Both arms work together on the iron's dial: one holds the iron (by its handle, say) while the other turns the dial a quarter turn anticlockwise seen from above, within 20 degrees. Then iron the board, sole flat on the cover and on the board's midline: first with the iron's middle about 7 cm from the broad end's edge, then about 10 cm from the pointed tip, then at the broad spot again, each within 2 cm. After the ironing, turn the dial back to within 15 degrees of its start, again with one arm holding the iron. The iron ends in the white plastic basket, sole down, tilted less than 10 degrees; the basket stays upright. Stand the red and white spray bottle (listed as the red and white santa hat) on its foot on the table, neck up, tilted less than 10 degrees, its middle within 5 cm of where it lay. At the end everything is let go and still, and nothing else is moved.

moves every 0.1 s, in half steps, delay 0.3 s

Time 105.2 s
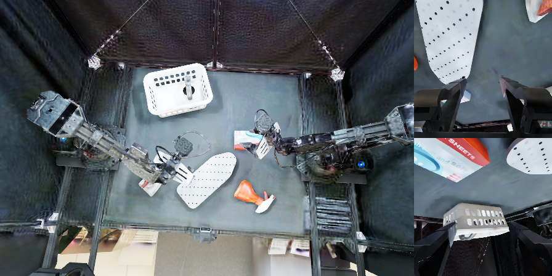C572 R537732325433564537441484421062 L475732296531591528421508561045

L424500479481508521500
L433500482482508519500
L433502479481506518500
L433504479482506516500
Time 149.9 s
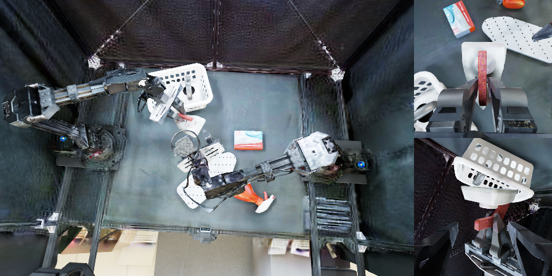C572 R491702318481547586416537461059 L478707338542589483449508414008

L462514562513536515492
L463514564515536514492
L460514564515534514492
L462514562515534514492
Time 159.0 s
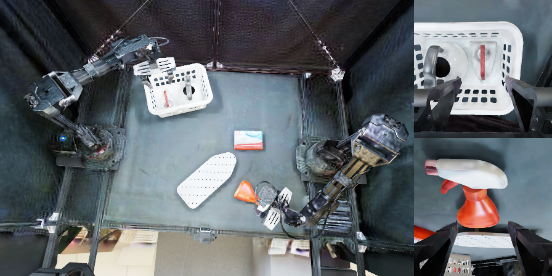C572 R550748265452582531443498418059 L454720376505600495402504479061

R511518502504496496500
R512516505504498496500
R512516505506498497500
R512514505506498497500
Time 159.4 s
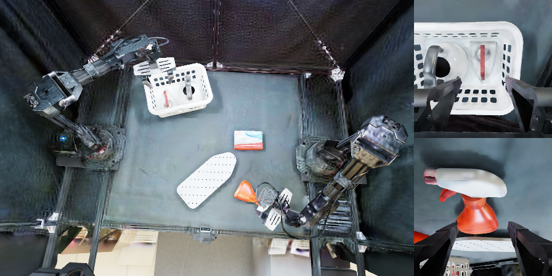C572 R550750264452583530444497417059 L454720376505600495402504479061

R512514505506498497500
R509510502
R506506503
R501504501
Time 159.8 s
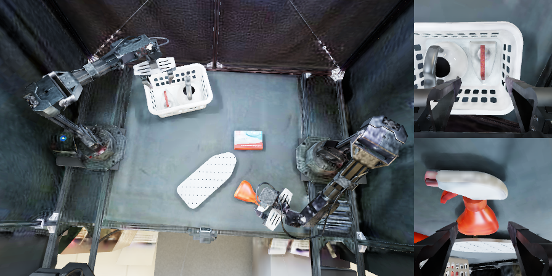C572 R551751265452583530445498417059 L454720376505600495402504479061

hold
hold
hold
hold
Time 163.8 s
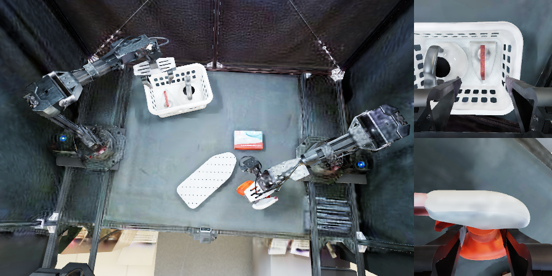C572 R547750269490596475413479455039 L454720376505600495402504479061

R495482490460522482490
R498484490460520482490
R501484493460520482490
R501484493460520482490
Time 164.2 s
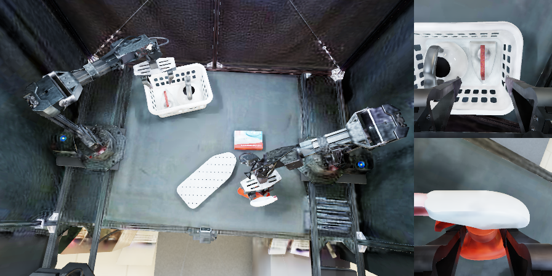C572 R546746269494589454407479471039 L454720376505600495402504479061

R501484493460522479490
R501484493460522479490
R500484492461520480490
R500484492460520482490
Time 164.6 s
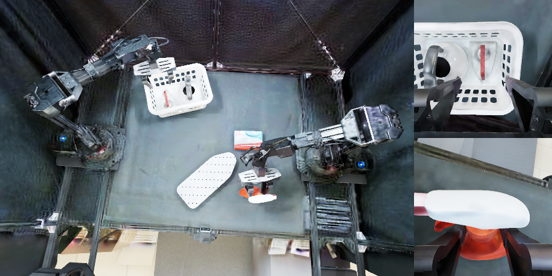C572 R546743269497576436402485487039 L454720376505600495402504479061

R500494494464518483490
R498504496470514486490
R498510496481508491490
R500514494491504495490
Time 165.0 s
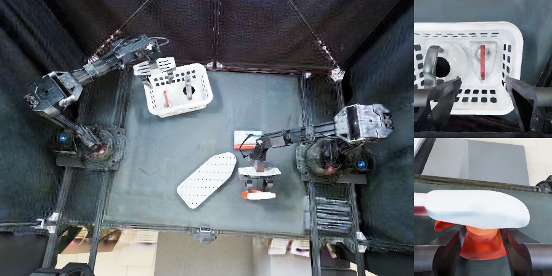C572 R546742269496561421400495501039 L454720376505600495402504479061

R503514494
R501516496
R501516496
R501514496
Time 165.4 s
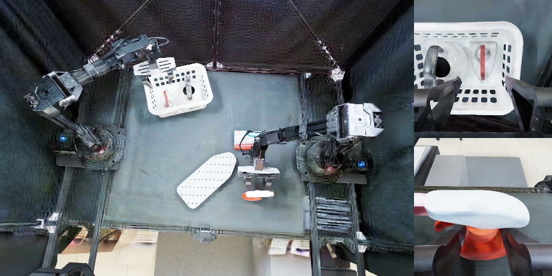C572 R546744269496556417400498504039 L454720376505600495402504479061

R501508496
R503506494
R503508494
R503508497
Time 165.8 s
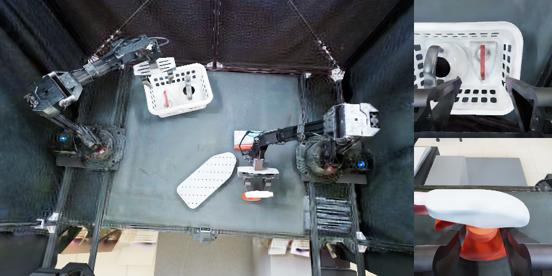C572 R546745269496555416400499504039 L454720376505600495402504479061

R501508499
R503508497
R504508496
R503508497
R503508497
R501508499
R503508497
R501508499
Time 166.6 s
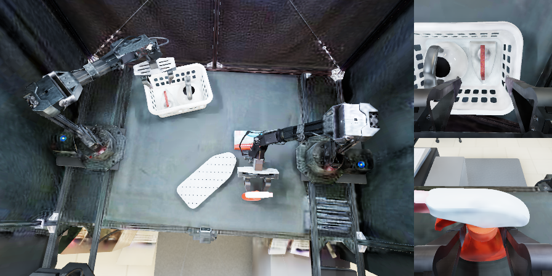C572 R545745268495554416400499505038 L454720376505600495402504479061

R501508499
R501506499500500500524
R501506499501500501524
R501506499500500500521
R503498497
R503496497
R501496496
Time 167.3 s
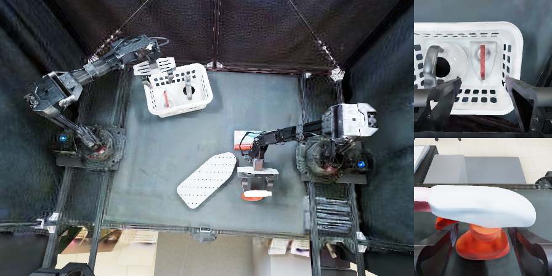C572 R545747269495555417400499505061 L454720376505600495402504479061

R500496497
R500490511
R504482525
R502470542
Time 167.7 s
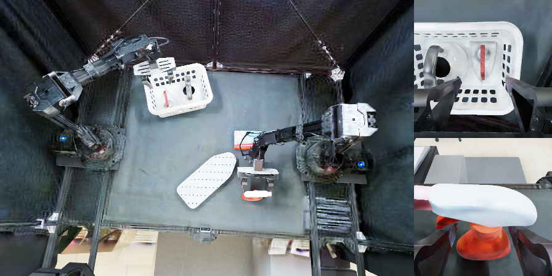C572 R546746269495555416400499505061 L454720376505600495402504479061

R497460557
R495440561
R497424560
R496408548
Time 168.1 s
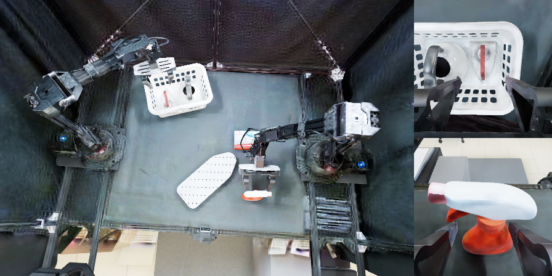C572 R547743273497554416400500504061 L454720376505600495402504479061

R496402537503502503500
R494432521
R493466513
R492488509
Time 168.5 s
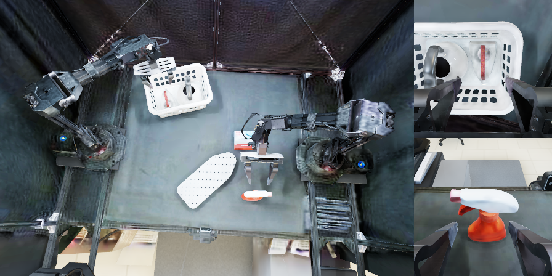C572 R548729281496554416400500504061 L454720376505600495402504479061

R490492507
R490494507
R490492507
R493494507
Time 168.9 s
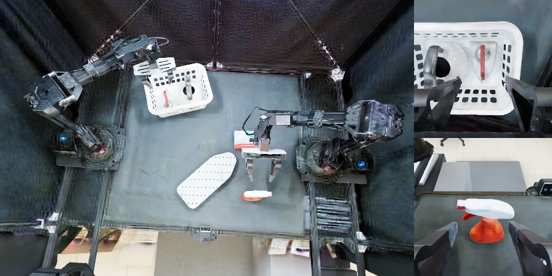C572 R548725282497554416400500504061 L454720376505600495402504479061

R496498504
hold
hold
hold
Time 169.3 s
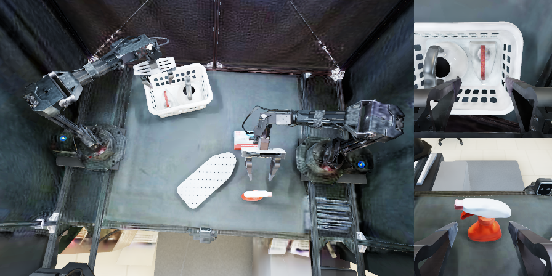C572 R547725283495555416400499505061 L454720376505600495402504479061

hold
hold
hold
hold
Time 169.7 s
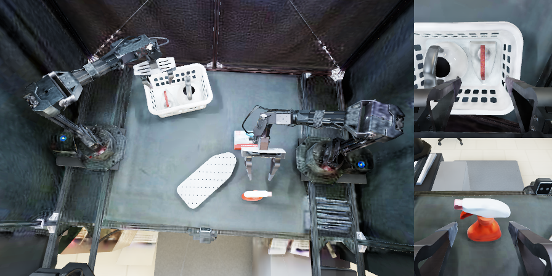C572 R547725283495555416400499505061 L454720376505600495402504479061

hold
hold
hold
hold
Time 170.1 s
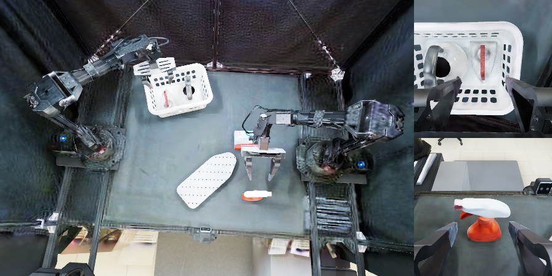C572 R547725283495555416400499505061 L454720376505600495402504479061

hold
hold
hold
hold
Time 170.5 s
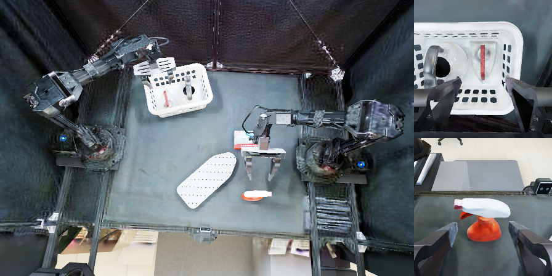C572 R547725283495555416400499505061 L454720376505600495402504479061

done
